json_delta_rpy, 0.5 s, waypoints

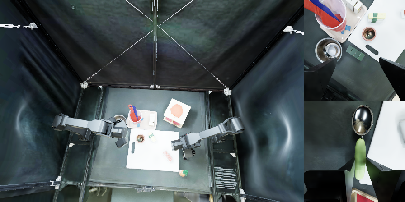R -61 -230 52, 0 0 -100, -14 99 -1, 19. L -9 187 190, 15 -24 -96, -85 -53 0, 86. Camera -242 -27 1243, 40 2 -92, 2 -100 -1

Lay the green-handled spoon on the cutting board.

{"right": {"position": {"x": 37.0, "y": 63.4, "z": 7.0}, "rotation": {"roll": 0.2, "pitch": 0.0, "yaw": -10.4}, "grip": 0.17}, "left": {"position": {"x": -0.5, "y": 0.1, "z": -0.3}, "rotation": {"roll": 0.0, "pitch": 0.0, "yaw": 0.1}}}
